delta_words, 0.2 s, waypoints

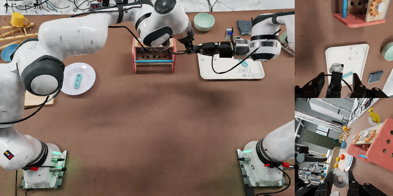R 214 789 649, -96 20 20, 25 92 31, 32. L 194 754 643, 42 87 27, -4 -28 96, 56. Camera 1049, -2 90 44, 100 2 0

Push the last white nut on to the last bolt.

R left 1 up 1 away 5 cw 3 tipleft 1 close 32 L left 1 up 1 near 4 tipaway 0 open 1
